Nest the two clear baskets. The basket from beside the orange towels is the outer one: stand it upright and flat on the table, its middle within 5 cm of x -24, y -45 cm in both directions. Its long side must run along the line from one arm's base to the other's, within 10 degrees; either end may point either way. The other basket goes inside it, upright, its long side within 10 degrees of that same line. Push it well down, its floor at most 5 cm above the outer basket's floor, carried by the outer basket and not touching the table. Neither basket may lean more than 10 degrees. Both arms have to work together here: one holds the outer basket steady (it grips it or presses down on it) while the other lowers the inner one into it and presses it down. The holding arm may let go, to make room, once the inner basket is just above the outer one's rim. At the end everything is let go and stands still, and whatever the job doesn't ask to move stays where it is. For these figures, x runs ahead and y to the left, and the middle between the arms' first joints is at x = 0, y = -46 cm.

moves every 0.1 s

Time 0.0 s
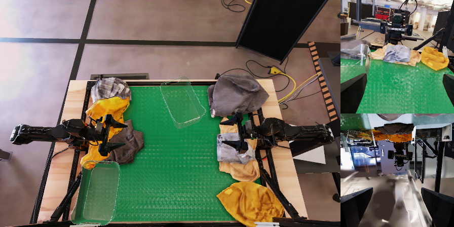C565 R562714328400504500500495400080 L456712321600502499499488401080

R497501509497504496500 L496500497500501506500
R493502519495508492500 L492501493501502513500
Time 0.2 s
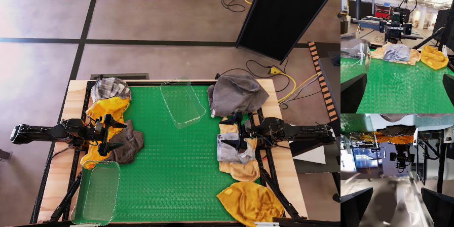C565 R561715330400508504496493400080 L455712321600507498499488401080

R489503529491513489493 L487501490501503521493
R487505535489516486493 L484502488501503525493
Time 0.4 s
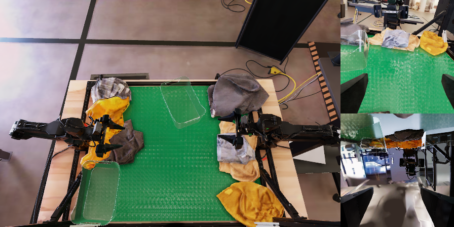C565 R560715334401514509489489401078 L453713319598518497499489401077

R486506538489517485492 L483502487501504526491
R486506538489517484495 L483505487502504526495
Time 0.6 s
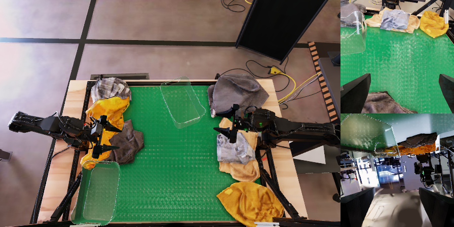C565 R557716342407528522473482405072 L448713316591540494498489401070

R486509538489517484493 L483505487502504526493
R486509538488517485495 L482506486501503527495
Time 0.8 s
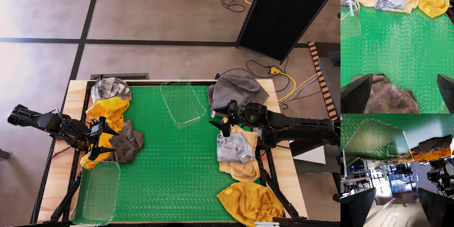C565 R555717348412538528463480409069 L446714314585552492497490401067

R486510538488517485493 L482506487501503527493
R487512538488517484495 L482507487501504527495
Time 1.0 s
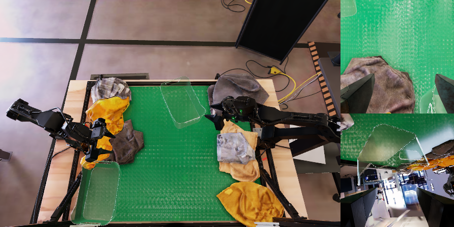C565 R551720356423554535447477419064 L441715311570571491497490401062

R487511538489517484493 L482508487502504527493
R488512538489518484495 L482508485501504526495
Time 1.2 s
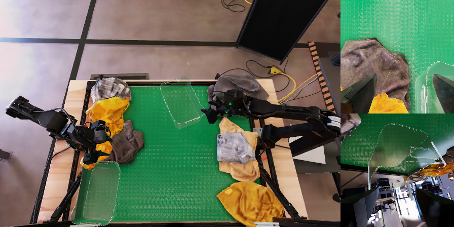C565 R549721363434564539435478427060 L438717308555583490495490401058

R487513537489518484493 L482509487501504526493
R487514537489517485495 L481511487501504527500
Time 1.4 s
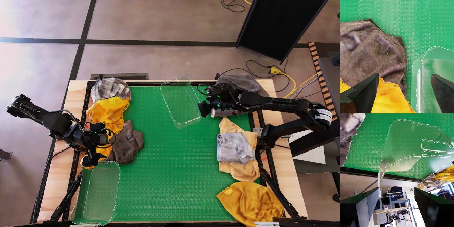C565 R546724370447574542424481438055 L434719305539592489495490401054

R487515537489517485493 L481512486501504527493
R488516537488517484495 L481512486502504527500
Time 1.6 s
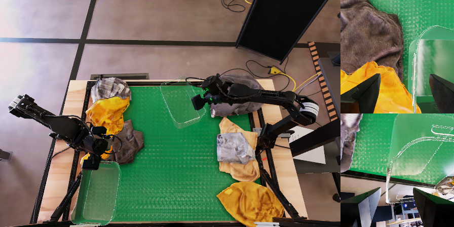C565 R543726377461582541416486448051 L431722302519598490494491401049

R491514530490514487495 L485509489501503521495
R493510522493510491500 L489507492500502516500
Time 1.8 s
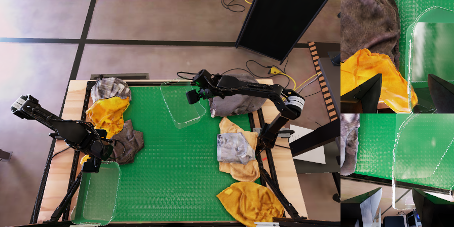C565 R541728383472588539410490457049 L428723300505599490493491401047

R497506511497505495500 L495503496500501508500
R499502503 L498501498
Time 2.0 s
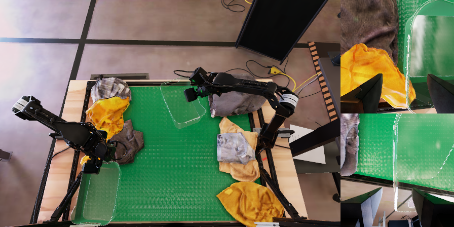C565 R540729384476589538409492460048 L427724300500600490494490401046

hold
hold
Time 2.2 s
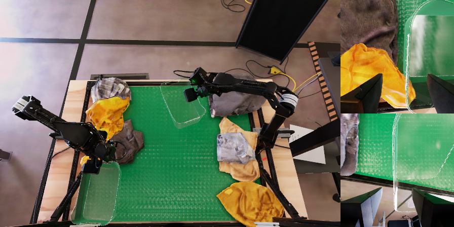C565 R540729384476589538409492460048 L427724300500600490494490401046

hold
R499506499 L500505499
R498513499 L500510498
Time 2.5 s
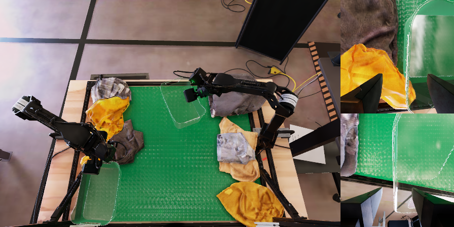C565 R540731384476589538409492460048 L427725299500600490493490401046

R498520498500500500493 L499516497500500500494
R499524499500501500493 L499519497500500500494
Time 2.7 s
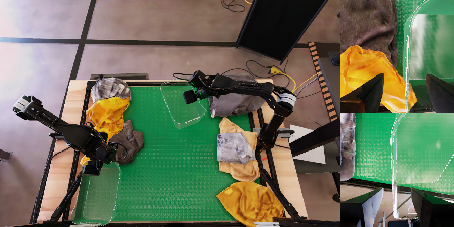C565 R540733384476589538409492460045 L427727299500600490493490401044

R500524499500500500487 L499520498500500500488
R500523500500500500491 L500518498500500500491
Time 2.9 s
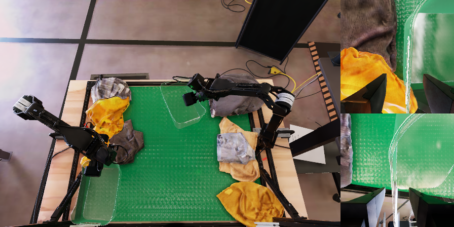C565 R540739384476589538409492460036 L427732298500600490493490401035

R500516500500500500482 L500514499500500500482
R500511500500500500486 L500509499500500500486
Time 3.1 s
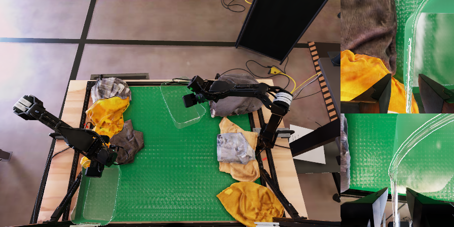C565 R540743384476589538409492460025 L427735298500600490493490401023

R500504500500500500473 L500504500500500500473
R500502500500500500480 L500501500500500500480
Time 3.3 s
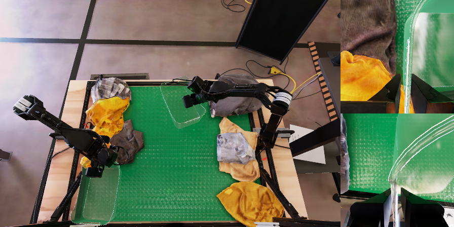C565 R540743384476589538409492460006 L427735298500599490493490401005

R500500500500500500491 L500501500500500500492
hold
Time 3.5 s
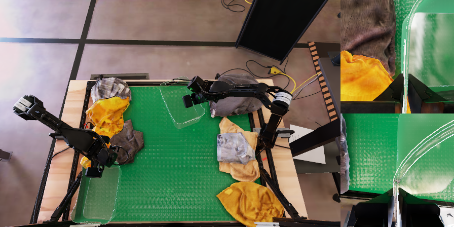C565 R540743384476589538409492460002 L427735298500599490493490401002

hold
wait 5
R500489499500499500499 L505492501
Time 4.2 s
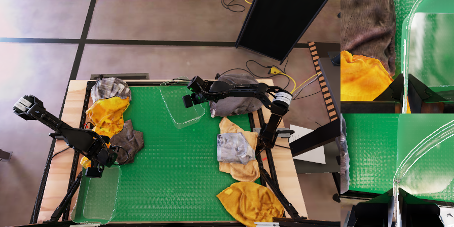C565 R540743384476589538409492460002 L427735298500599490493490401002

R500479498500498500499 L511484501501499500498
R499471494500491501499 L523473501500493499498
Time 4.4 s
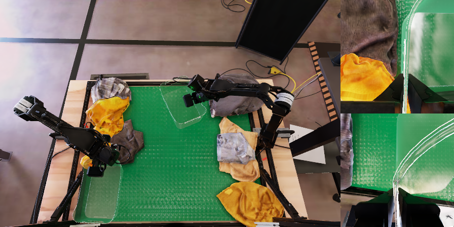C565 R540739383476590537410493458002 L430731298500600491495491401002

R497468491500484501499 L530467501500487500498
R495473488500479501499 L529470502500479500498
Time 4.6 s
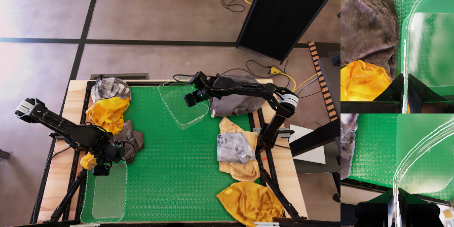C565 R540733381471590533416492447002 L436725299501600491506491401002

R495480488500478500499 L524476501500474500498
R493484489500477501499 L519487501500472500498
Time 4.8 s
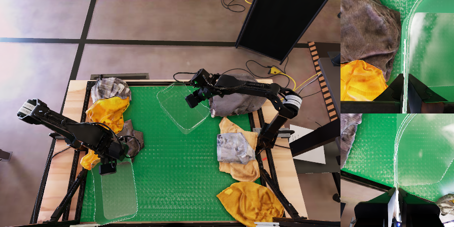C565 R539729379465589528425492434001 L441721299503600492524492403002

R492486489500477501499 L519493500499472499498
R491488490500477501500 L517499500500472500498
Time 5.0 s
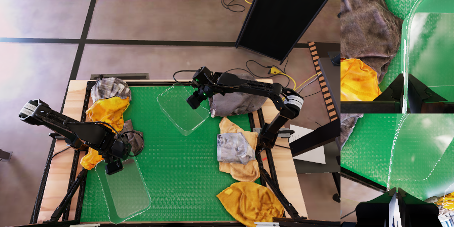C565 R537727378460589522437491423000 L444720299504600493543491410002

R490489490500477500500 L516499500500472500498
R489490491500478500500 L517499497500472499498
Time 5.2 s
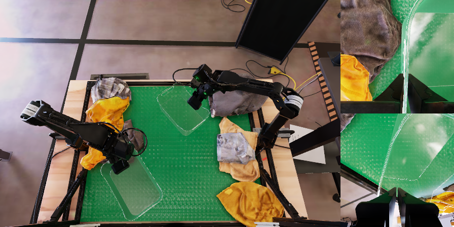C565 R536725377458589517446491416000 L447720299505600493555492417002

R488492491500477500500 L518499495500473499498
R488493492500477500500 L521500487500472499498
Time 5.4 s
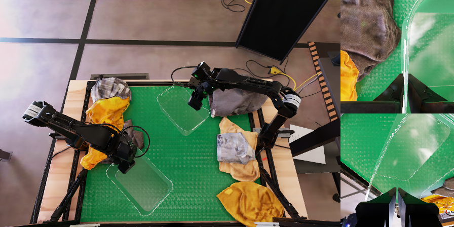C565 R533723375455589508464490407000 L451721297507600496573492433002

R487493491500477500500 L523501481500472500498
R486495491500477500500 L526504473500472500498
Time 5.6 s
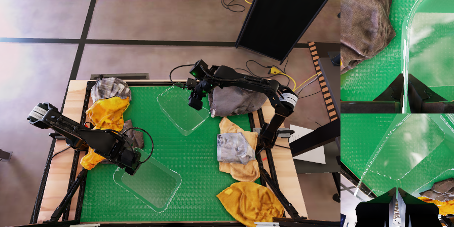C565 R530722374455589500479490403000 L456721293508600498585492448002

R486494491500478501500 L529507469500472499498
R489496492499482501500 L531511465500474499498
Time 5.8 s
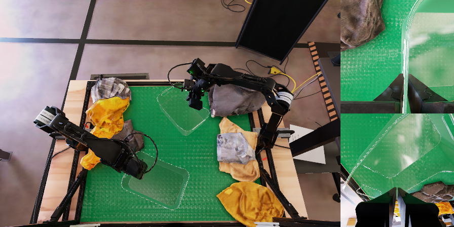C565 R527721373454589493494489401000 L462723286509600500594492466002

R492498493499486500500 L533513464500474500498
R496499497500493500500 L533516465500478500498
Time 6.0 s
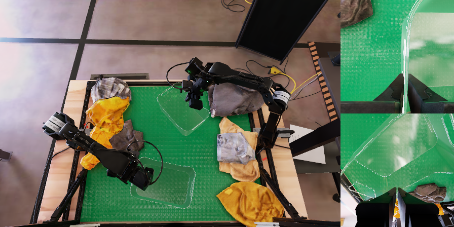C565 R526721372455589489502488401000 L469727279508600502598492482002

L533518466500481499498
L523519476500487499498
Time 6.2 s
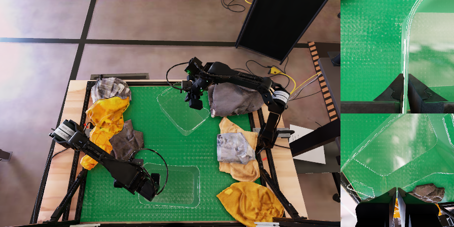C565 R525721372455589488504489401000 L474730274508600503599492492002

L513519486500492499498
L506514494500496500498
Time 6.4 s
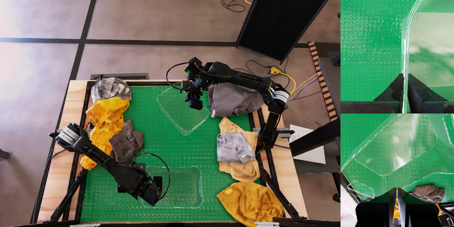C565 R525721372455589488504489401000 L477734271509600504600491498002

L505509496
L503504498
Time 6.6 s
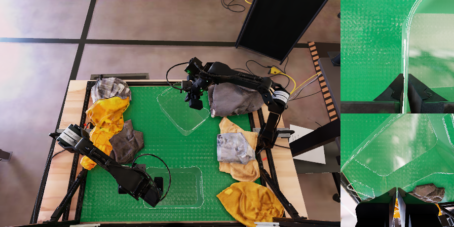C565 R525721372455589488504489401000 L477735270509599504600491499002

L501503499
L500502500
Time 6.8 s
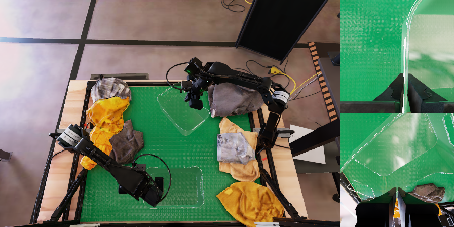C565 R525721372455589488503489401000 L478735270510599504600491499002

L500502500
L500502500
hold
L500502500
L500502500
R502499502500506500514 L499502500
R505498505500512500508 L499502499
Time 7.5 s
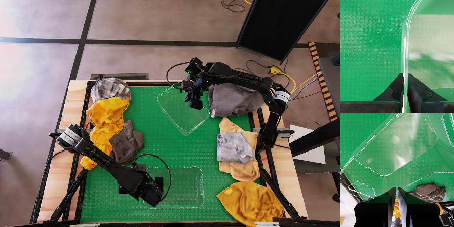C565 R526720372455589490499488401006 L478735270510599504600490499002

R508500507500519500512 L500502500
R510501510500523500505
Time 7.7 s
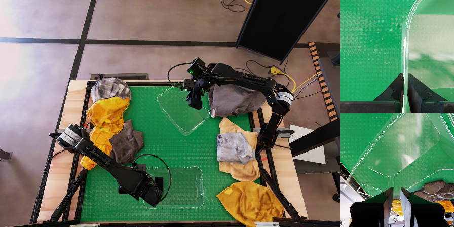C565 R528720374454589497485489402012 L478735270510599504600490499002

R510503510500525500514
R510504510500525500510 L499502499
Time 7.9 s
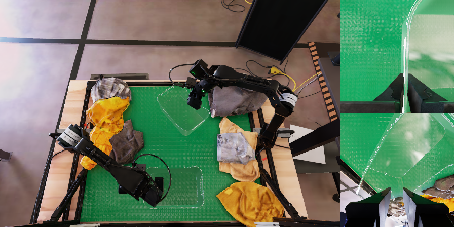C565 R530721375455589506468490406020 L478735270510599504600491499002

R511507510500525500515 L499502500
R511509510500525500510 L499502500
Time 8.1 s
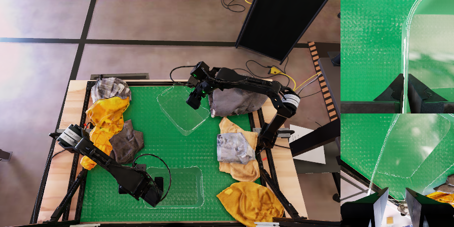C565 R533722376457589514452490413029 L478735270510599504600490499002

R511512510500525500515
R511513510500525500510 L500502500
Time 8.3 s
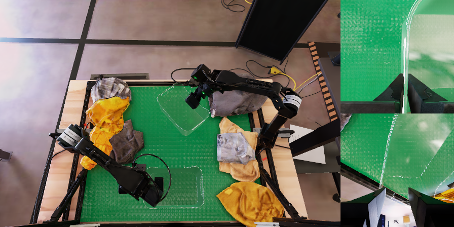C565 R535725378460589521438491422038 L478735270510599504600490499002

R509513508500520500511
R507510506500515500506
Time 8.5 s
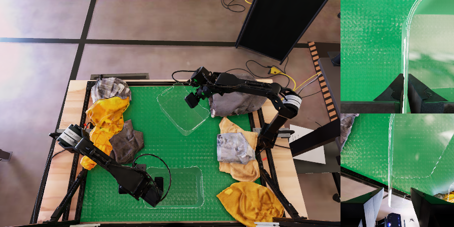C565 R537727379463589526429491431043 L478735270510599504600490499002

R503505503500507500500 L500502500
R501502501500503500500 L500502500
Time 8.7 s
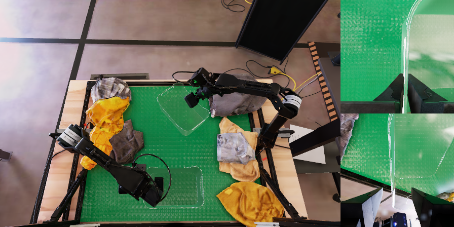C565 R537728379465589529425491435046 L478735270510599504600490499002

L500502500
hold
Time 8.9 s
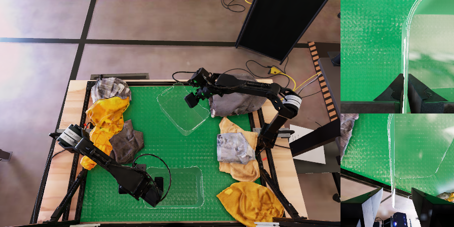C565 R537728379465589529425491435046 L478735270510599504600490499002

L499502500
hold
L500502499
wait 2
R500508500 L499502500
R500515500
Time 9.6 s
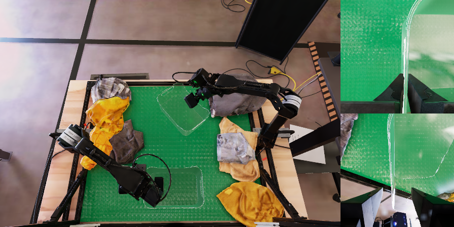C565 R537730379465589529425491435046 L478735270510599504600490499002

R501524500499500499494 L500502500
R501528500499500499494
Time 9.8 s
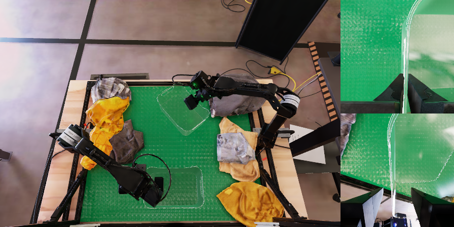C565 R537734379465589529424491435043 L478735270510599504600490499002

R501527500500500500488
R500523500500500500491 L499502500
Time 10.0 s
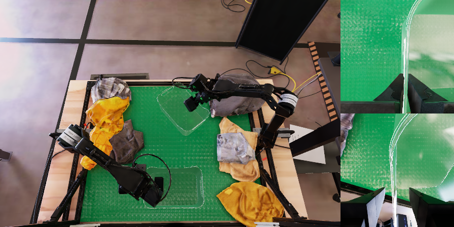C565 R537739380465589529424491435036 L478735270510599504600490499002

R500516499500500500482
R500511499500500500486 L500502500
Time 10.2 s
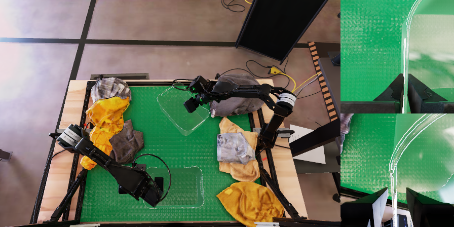C565 R537742379465589529424491435025 L478735270510599504600490499002

R501505499500500500473
R501502500500500500480
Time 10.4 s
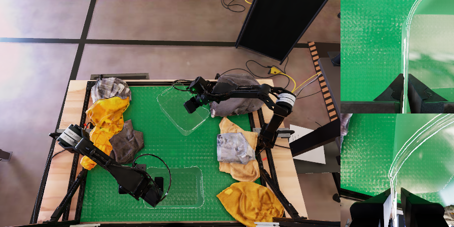C565 R537743379465589529424491435006 L478735270510599504600490499002

R500501499500500500491 L500502500
L500502500
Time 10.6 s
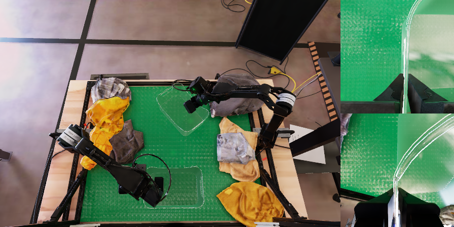C565 R537743379465589529424491435002 L478735270510599504600490499002

L500502500
L499502500
L500502500
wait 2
L499502500
hold
L499502500
hold
L500502500
L500502500
hold
R500489500500499500499
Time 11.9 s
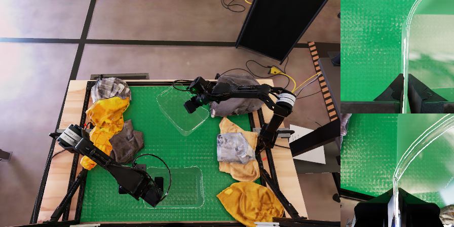C565 R537743379465589529424491435002 L478735270510599504600490499002

R500478499500498500499 L500502500
R497467496500491501499 L500502500
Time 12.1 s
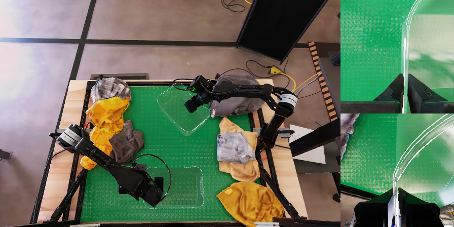C565 R538739379465590528426492433002 L478735270510599504600490499002

R494463494500485501499 L500502500
R492468490500479501499
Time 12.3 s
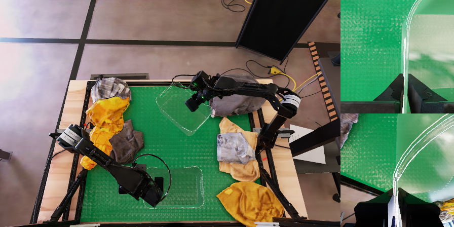C565 R537732377462590523435491425002 L478735270510599504600490499002

R492475490500477501499 L500502500
R490480491500476501499 L500502500
